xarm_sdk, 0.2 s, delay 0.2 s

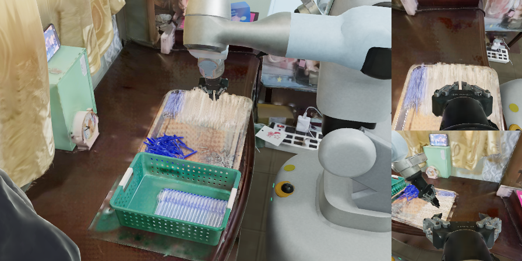R 299 -322 163, 78 23 -58, 29 -96 1, 104. L 400 -182 39, 2 -44 -90, -100 -7 1, 9. Camera 183 1083 954, 17 -76 -63, -98 -22 0
right.set_servo_cartesian([299.5, -322.4, 162.7, 178.8, -54.6, 17.9])
right.set_gripper_position(850)
left.set_servo_cartesian([399.6, -181.7, 39.3, 179.5, -26.0, -85.9])
left.set_gripper_position(72)

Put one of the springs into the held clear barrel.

left.set_servo_cartesian([399.7, -172.8, 78.0, 179.4, -26.1, -85.8])
left.set_gripper_position(0)
